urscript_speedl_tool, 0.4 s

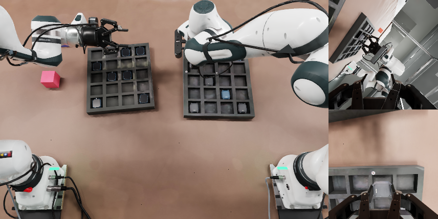R 126 955 581, 0 100 -1, 2 1 100, 45. L -161 777 590, 100 0 -6, 4 -77 64, 57. Camera 1028, -1 94 34, 100 1 0

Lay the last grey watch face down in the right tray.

speedl(in_tool([0.000, 0.000, -0.001, 0.00, 0.00, 0.00]), a=5) # right
rq_move(241) # right
speedl(in_tool([0.000, 0.000, 0.000, 0.00, 0.00, 0.00]), a=5) # left
rq_move(92) # left
